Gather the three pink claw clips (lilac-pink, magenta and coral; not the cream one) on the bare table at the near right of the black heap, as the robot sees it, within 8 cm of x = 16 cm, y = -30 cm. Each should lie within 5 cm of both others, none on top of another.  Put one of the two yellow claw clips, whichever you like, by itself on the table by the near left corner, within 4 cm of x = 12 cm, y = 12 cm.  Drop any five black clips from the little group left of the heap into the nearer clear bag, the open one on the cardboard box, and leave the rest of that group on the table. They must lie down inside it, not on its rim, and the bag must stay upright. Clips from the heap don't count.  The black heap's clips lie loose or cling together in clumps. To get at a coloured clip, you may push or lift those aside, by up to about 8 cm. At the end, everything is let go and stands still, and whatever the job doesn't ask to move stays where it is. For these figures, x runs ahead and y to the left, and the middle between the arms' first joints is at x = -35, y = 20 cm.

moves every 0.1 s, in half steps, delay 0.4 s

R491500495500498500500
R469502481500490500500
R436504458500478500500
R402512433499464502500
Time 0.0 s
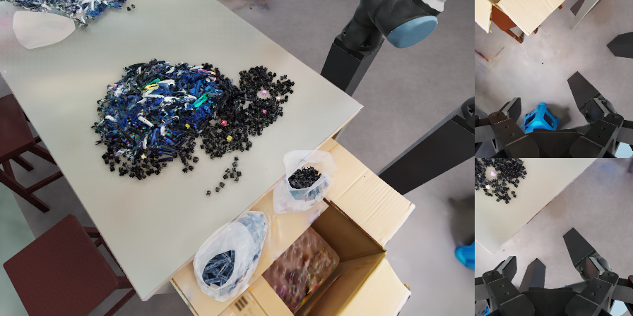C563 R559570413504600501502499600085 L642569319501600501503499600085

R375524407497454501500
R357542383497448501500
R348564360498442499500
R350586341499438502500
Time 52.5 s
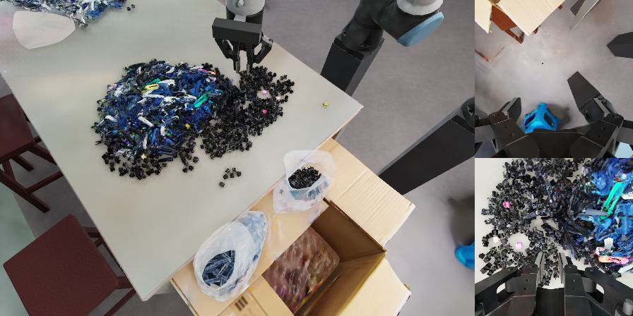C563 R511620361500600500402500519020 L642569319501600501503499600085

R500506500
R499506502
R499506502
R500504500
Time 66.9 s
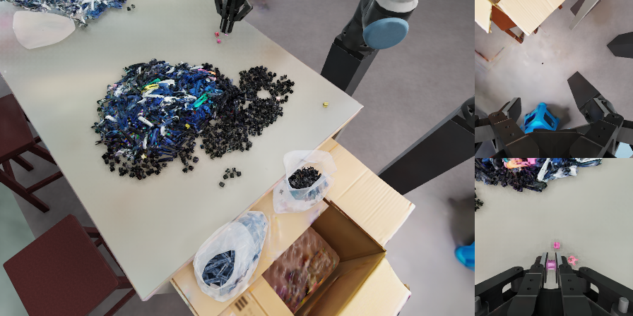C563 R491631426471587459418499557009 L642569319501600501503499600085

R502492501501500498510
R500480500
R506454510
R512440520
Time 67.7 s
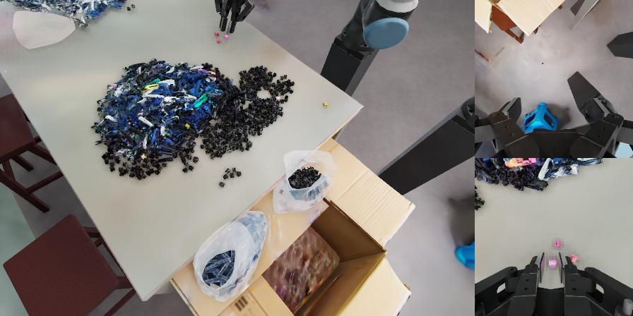C563 R493626428472587459418500557019 L642569319501600501503499600085

R497492501499500502540
R497494501500500500528
R497494501500498500517
R497494501500498500505
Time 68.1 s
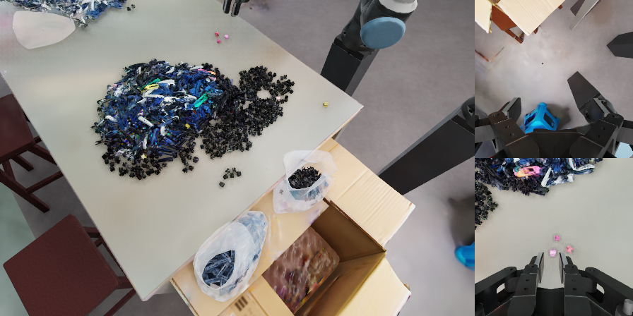C563 R495618431472587459418500557032 L642569319501600501503499600085

R497496501
hold
hold
hold
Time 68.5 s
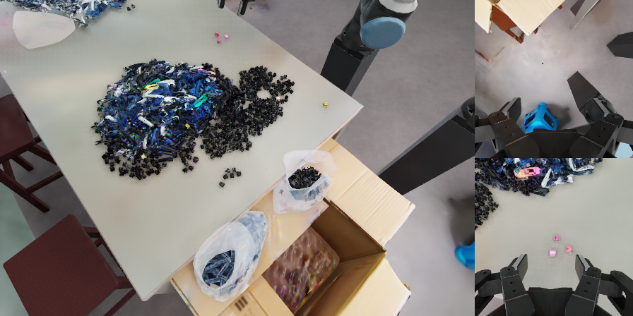C563 R495617431472587459417500556060 L642569319501600501503499600085

hold
hold
hold
hold
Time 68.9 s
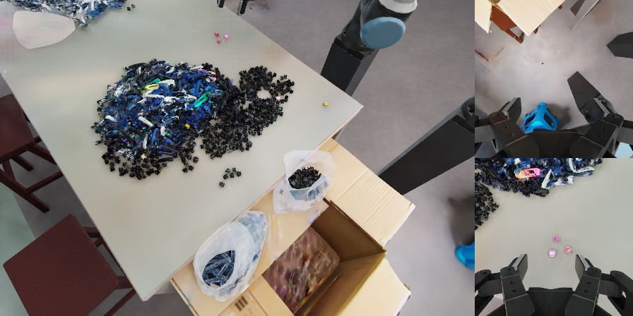C563 R495617431472587459417500556060 L642569319501600501503499600085

hold
hold
hold
hold
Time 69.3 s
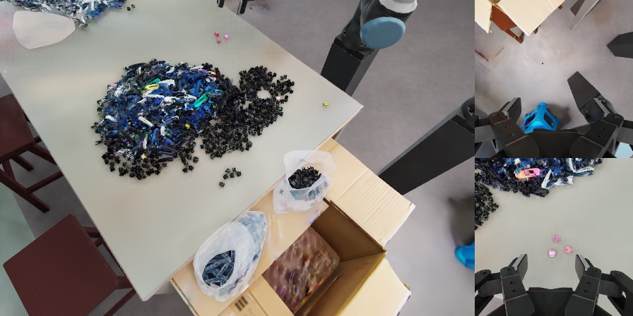C563 R495617431472587459417500556060 L642569319501600501503499600085

hold
hold
hold
hold
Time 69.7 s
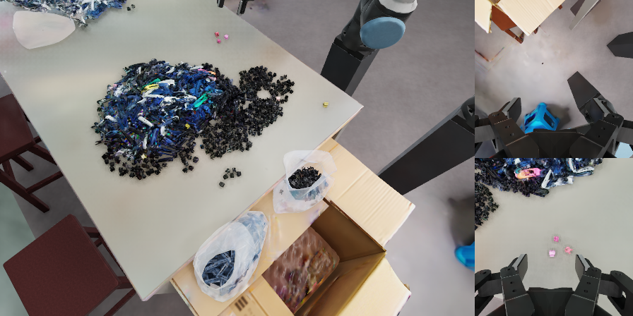C563 R495617431472587459417500556060 L642569319501600501503499600085

done
